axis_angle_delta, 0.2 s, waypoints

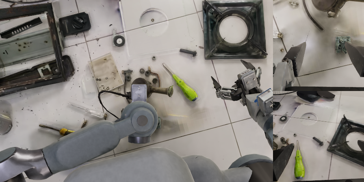R 303 -346 232, 78 19 -59, 25 -97 2, 101. L 252 -66 110, 17 -4 -98, -24 -97 0, 62. Camera 100 -19 1474, 16 -4 -99, -25 -97 0

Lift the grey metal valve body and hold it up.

left position: -2.0 -1.6 -1.0; rotation: -0.01 -0.86 -0.50 0.8; gripper: 6.0
